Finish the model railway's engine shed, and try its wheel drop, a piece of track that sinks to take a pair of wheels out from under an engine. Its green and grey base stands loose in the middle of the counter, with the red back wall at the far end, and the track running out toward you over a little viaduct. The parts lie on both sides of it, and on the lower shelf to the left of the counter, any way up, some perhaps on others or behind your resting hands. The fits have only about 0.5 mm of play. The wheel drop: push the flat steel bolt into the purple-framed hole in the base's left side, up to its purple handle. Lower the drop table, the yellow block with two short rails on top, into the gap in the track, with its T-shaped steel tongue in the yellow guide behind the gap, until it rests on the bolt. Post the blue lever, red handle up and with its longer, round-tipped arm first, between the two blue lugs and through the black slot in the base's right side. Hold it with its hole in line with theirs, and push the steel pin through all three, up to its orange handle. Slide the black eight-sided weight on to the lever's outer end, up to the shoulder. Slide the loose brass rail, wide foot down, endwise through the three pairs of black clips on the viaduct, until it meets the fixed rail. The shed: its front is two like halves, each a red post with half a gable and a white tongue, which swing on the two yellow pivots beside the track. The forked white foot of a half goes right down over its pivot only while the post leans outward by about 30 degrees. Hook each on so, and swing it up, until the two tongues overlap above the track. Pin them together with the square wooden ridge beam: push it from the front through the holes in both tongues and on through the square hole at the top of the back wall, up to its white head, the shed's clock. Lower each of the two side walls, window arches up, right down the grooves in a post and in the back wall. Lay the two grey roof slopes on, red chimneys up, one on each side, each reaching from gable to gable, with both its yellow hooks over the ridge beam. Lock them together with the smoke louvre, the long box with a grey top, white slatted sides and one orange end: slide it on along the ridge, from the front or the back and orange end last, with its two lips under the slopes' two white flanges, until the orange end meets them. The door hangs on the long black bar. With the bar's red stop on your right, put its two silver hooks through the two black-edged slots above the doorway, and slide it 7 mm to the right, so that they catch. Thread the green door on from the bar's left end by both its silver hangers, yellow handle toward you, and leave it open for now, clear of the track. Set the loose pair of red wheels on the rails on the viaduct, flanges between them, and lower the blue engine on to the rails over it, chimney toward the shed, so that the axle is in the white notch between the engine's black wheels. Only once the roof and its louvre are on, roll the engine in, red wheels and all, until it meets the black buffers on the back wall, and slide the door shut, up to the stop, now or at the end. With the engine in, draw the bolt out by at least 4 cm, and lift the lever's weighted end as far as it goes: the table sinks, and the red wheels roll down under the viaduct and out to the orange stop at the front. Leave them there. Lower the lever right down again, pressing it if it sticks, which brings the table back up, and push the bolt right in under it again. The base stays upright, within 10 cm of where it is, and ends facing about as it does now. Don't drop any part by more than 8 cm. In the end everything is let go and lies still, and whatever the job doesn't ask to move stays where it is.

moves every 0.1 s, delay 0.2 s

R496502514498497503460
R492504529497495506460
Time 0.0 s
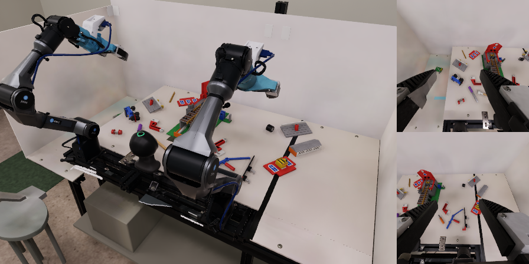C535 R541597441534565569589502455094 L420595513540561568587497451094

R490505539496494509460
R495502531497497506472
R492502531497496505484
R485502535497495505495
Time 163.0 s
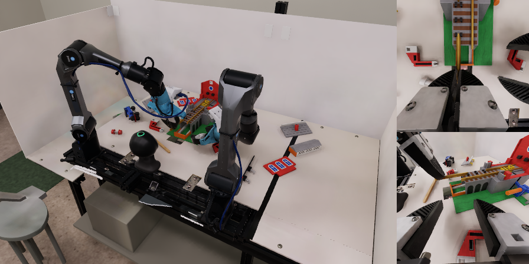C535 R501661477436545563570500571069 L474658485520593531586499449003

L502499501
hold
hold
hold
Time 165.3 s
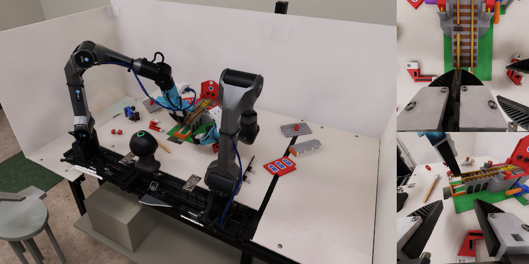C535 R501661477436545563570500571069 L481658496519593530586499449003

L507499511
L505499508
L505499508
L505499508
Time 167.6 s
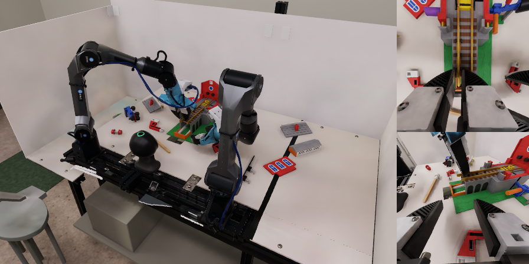C535 R501661477436545563570500571069 L484658501521593532586498449015

L483457489497495500520
L477473496492488500511
L473492502488483500500
L471506506486480500500
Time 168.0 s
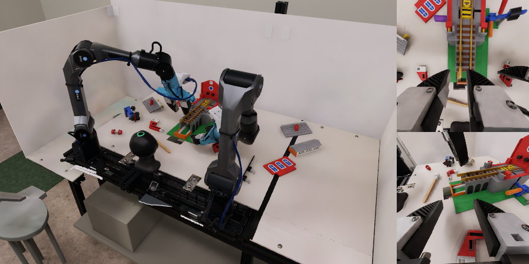C535 R501661477436545563570500571069 L482648499520593532588498452034

L471511508486478500500
L470513505486478500500
L471513503486477499500
L472512502486477499500
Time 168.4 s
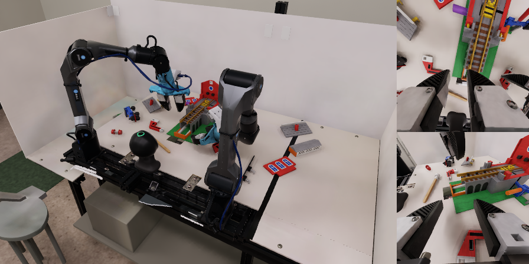C535 R501661477436545563570500571069 L475648502516596524595493469035

L474510501486477498500
L475509500486477498500
L476508499486477498500
L478508497486477497500
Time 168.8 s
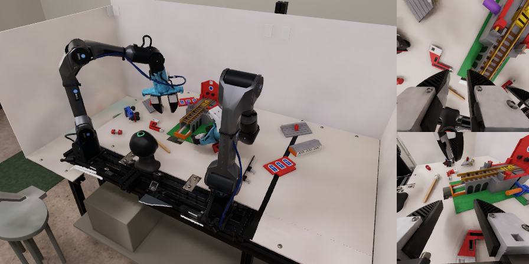C535 R501661477436545563570500571069 L466653505512599513599489498035

L479507496486478497500
L480506495486478497500
L482505495486477497500
L483504495486477497500
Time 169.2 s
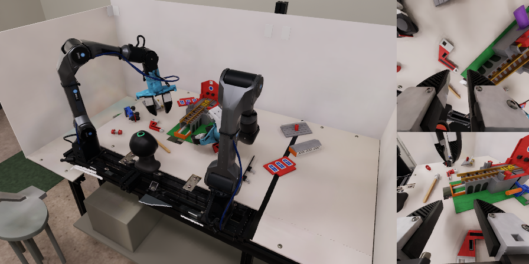C535 R501661477436545563570500571069 L460655506513599502596487524035

L484504494487477497500
L485503494487477496500
L486502494487477496500
L488501495487477495500
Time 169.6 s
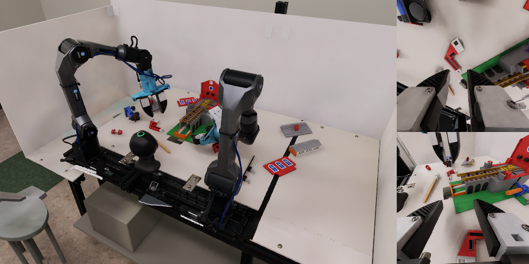C535 R501661477436545563570500571069 L455657507517598493586489549035

L489500495487477495500
L490500495487477495500
L491500495487477495500
L495503493490483496500
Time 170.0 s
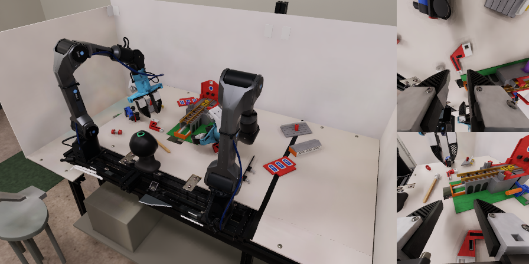C535 R501661477436545563570500571069 L451658508523596487572492568035

L499505492493489497500
L502507492495493497500
L503507494496494498500
L503508495497494498500
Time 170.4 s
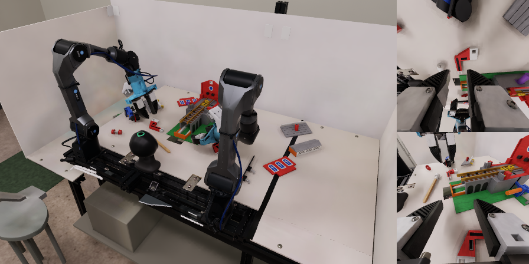C535 R501661477436545563570500571069 L449659507529594482557498582035

L502509496497494498500
L501509495496495499500
L501506495497496499500
L501504495497498499500
